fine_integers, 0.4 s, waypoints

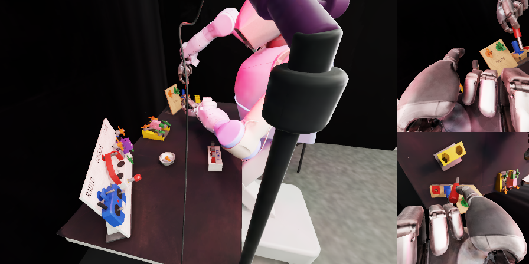R 505 -410 194, -33 16 -93, -57 76 33, 17, tips -49 -76 197, -46 -102 197, -28 -75 101, -8 -76 93, 11 -84 84. L 458 -117 200, 53 -68 51, 23 -46 -86, 34, tips -49 74 196, -47 116 195, -28 79 96, -7 80 91, 13 87 82. Camera 236 816 597, 12 -82 -55, -99 -15 0
50504,-41047,19423,9396,-26918,-3798,1722,-4855,-7598,19670,-4608,-10212,19740,-2818,-7455,10084,-841,-7604,9285,1127,-8390,8368,45784,-11692,20012,-5038,12606,-22896,3358,-4927,7363,19575,-4734,11618,19488,-2767,7877,9630,-684,8017,9073,1253,8656,8221

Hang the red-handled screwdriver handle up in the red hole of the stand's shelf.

51017,-42970,19076,10100,-26723,-2164,952,-4897,-7517,19704,-4606,-10207,19737,-2813,-7448,10091,-843,-7606,9283,1127,-8390,8368,45683,-11451,20021,-5007,12601,-22893,3615,-4905,7411,19562,-4712,11556,19470,-2767,7877,9629,-684,8017,9073,1251,8660,8217
